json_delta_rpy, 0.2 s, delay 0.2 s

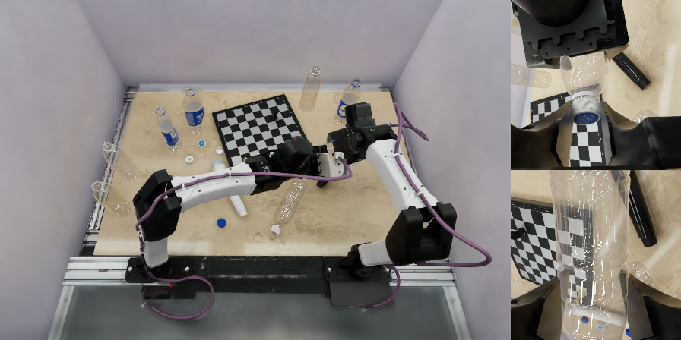R 338 -240 172, 47 -7 -88, -85 -31 -43, 54. L 287 -172 217, 49 -75 -44, -79 -17 -59, 29. Camera -161 1 968, 47 1 -88, 0 -100 -1

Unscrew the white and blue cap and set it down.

{"right": {"position": {"x": 0.3, "y": -1.1, "z": -0.1}, "rotation": {"roll": -0.2, "pitch": 0.0, "yaw": 0.0}, "grip": 0.16}, "left": {"position": {"x": 0.3, "y": 1.9, "z": -0.5}, "rotation": {"roll": -10.2, "pitch": 19.2, "yaw": 8.8}, "grip": 0.00}}
